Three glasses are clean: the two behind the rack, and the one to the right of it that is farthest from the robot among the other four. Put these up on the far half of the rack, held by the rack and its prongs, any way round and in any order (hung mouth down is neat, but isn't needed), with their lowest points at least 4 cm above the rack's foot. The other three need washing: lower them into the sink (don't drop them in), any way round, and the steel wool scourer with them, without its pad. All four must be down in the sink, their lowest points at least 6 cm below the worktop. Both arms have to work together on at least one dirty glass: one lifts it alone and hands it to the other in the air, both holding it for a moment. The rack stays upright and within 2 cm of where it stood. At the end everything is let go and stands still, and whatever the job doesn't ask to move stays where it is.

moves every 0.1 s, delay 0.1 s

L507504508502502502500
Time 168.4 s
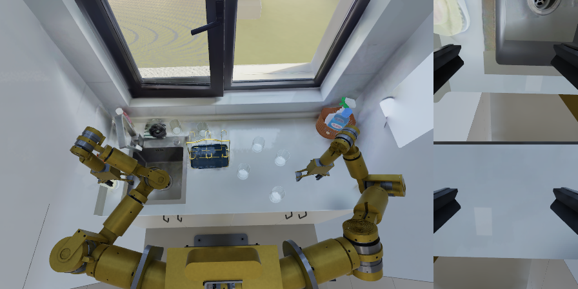C563 R615786339500600497600500504091e658733315 L378772333501600498600499505091e428720325

L514507519506504504500
L526511529509506506500
L533513538511507507500
L535511543511509509500
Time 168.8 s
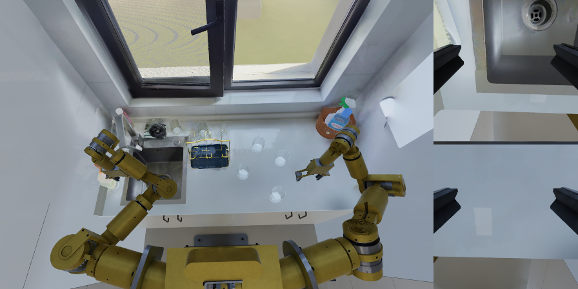C563 R615786339500600497600500504091e658733315 L386776343496600509600504501091e433727318

L534509546511509511500
L534502547510507510500
L535495548509505508500
L532485550508502507500
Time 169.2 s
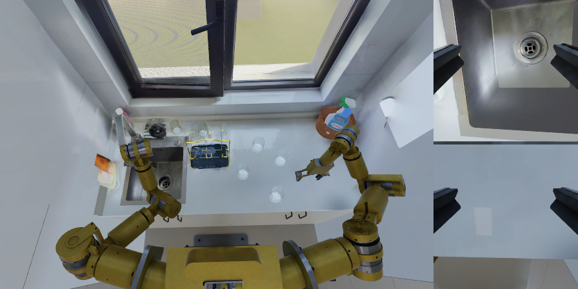C563 R615786339500600497600500504091e658733315 L402778365483595526598519495091e431743309

L531477550507500506500
L528468549506499505500
L525462548505497503500
L528462548504498501500
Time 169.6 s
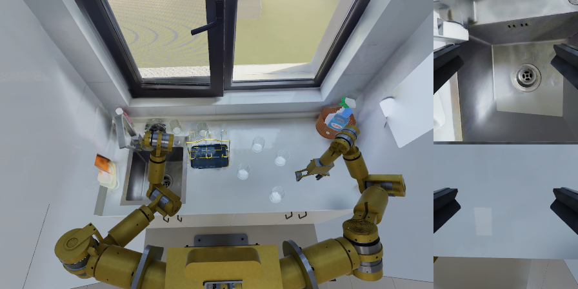C563 R615786339500600497600500504091e658733315 L412770383476592532597526499091e432736313

L533464547504500500500
L541474544504504498500
L546483540503507496500
L552494535503510493500
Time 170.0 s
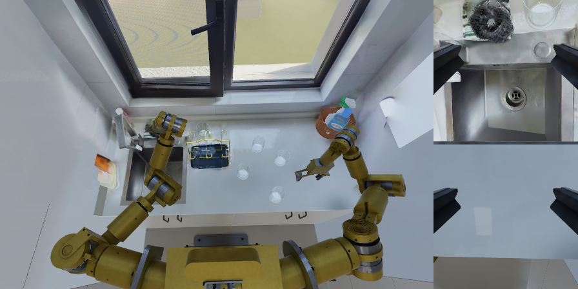C563 R615786339500600497600500504091e658733315 L430759405480590538597523497091e433719321

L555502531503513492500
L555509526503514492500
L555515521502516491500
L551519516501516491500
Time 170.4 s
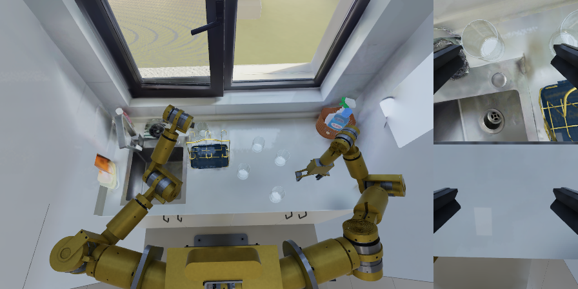C563 R615786339500600497600500504091e658733315 L454764417501590543596510476091e433714322

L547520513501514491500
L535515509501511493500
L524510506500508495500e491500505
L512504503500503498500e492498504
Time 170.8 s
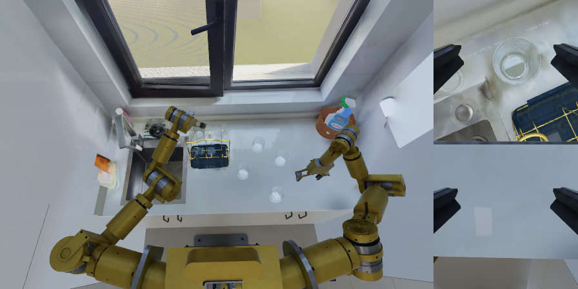C563 R615786339500600497600500504091e658733315 L472771420520589542591499458091e433715323

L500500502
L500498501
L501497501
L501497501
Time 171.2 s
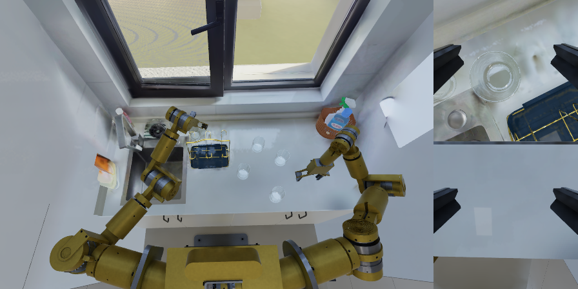C563 R615786339500600497600500504091e658733315 L471772421519589542591500459091e431715323

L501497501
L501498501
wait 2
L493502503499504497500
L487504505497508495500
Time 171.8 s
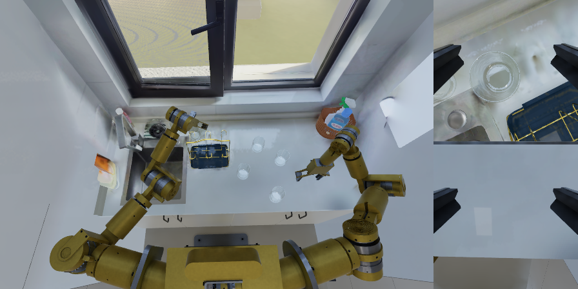C563 R615786339500600497600500504091e658733315 L471771421522588541590498456091e428715325

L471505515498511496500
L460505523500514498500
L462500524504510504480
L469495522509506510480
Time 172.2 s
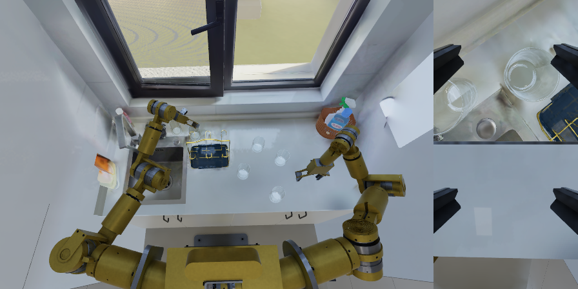C563 R615786339500600497600500504091e658733315 L457773429529588537581498441085e419714330

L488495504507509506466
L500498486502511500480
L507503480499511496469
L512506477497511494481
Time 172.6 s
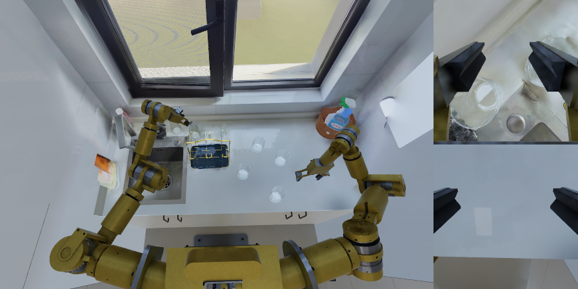C563 R615786339500600497600500504091e658733315 L456771426533587538570505428042e417717330

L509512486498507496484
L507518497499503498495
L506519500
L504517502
